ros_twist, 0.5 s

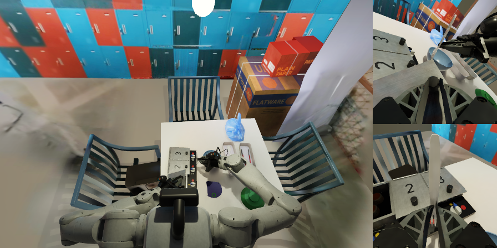R 452 -118 137, 39 76 -52, 89 -45 0, 9. L 334 -5 136, 66 -68 -32, -45 -70 55, 17. Camera -123 -10 1219, 62 -2 -78, -1 -100 2

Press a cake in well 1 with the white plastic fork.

right_twist: {linear: {x: 0.002, y: -0.003, z: -0.001}, angular: {x: -0.01, y: 0.00, z: 0.00}}
right_gripper: {position: 0.000}
left_twist: {linear: {x: -0.002, y: -0.045, z: -0.071}, angular: {x: 0.73, y: -0.03, z: 0.01}}
left_gripper: {position: 0.000}
